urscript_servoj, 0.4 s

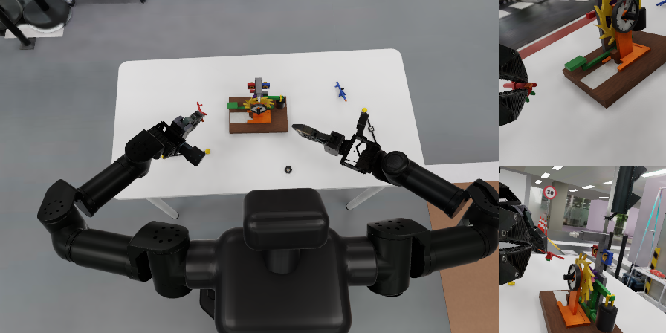R joints -33 -71 63 -111 -132 13 18, 439 -94 204, 50 85 -15, 8 -22 -97, 0. L joints -48 73 -73 -111 -34 4 -21, 525 236 116, 65 -38 -65, -42 53 -73, 7. Camera -24 57 1250, 30 0 -95, -2 -100 -1
servoj([-0.5689, -1.2417, 1.0917, -1.9445, -2.3122, 0.2262, 0.3165]) # right
rq_move(255) # right
servoj([-0.8438, 1.2782, -1.2684, -1.9296, -0.5862, 0.0623, -0.3731]) # left
rq_move(235) # left

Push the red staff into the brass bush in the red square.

servoj([-0.7857, 1.2894, -1.2687, -1.9538, -0.5460, 0.0743, -0.1842]) # left
rq_move(255) # left
